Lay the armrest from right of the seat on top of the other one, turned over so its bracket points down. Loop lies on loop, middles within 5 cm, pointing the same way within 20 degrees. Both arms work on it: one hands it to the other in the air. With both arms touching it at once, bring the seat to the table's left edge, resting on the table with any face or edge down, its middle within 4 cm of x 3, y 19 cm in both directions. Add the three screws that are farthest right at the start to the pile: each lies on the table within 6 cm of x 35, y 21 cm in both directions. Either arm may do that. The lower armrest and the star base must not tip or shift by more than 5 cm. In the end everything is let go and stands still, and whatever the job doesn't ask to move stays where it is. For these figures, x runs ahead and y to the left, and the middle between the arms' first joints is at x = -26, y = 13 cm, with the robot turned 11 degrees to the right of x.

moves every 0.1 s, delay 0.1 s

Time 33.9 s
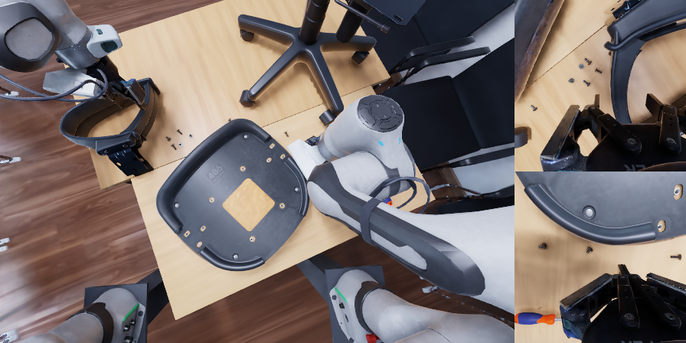C580 R551660286499600500449500586000e582520201 L411648328512597478403516519077e367552231

L526474474502511500505
L526487466503512502500
L526493463504513503500
L522496468505512503500
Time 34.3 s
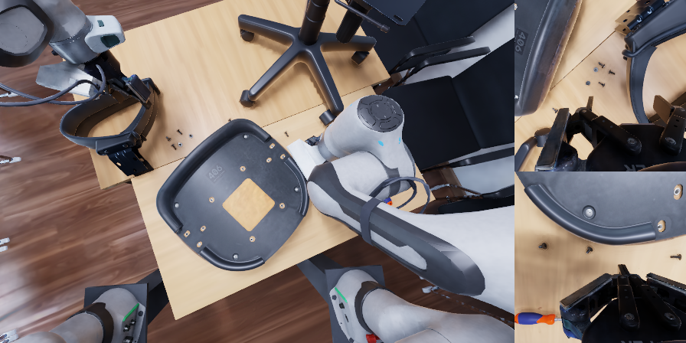C580 R551660286499600500449500586000e582520201 L420640322511597480405516528088e368547227

L523495466506513504500
L523495466506514504500
L519495470506512504500e504479477
L520494469507513504500
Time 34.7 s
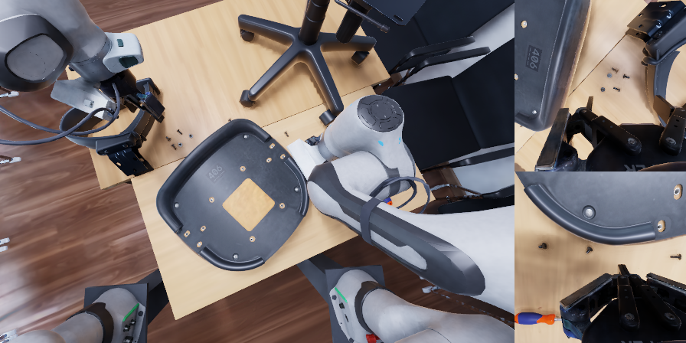C580 R551660286499600500449500586000e582520201 L430639314508598484409514539088e369541222

L522494469507513504500
L519495473507512504500
L520496472507512504500
L522496471508513504500
